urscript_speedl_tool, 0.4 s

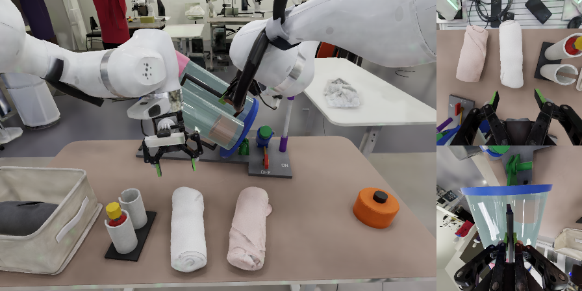R 14 311 713, -52 71 47, -32 35 -88, 15. L -117 426 494, 9 97 -24, -98 4 -18, 86. Camera 568, -1 57 82, 100 2 0

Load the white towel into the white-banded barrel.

speedl(in_tool([0.000, 0.000, 0.000, 0.00, 0.00, 0.00]), a=5) # right
rq_move(254) # right
speedl(in_tool([0.027, -0.017, 0.062, -0.08, 0.02, 0.09]), a=5) # left
rq_move(0) # left
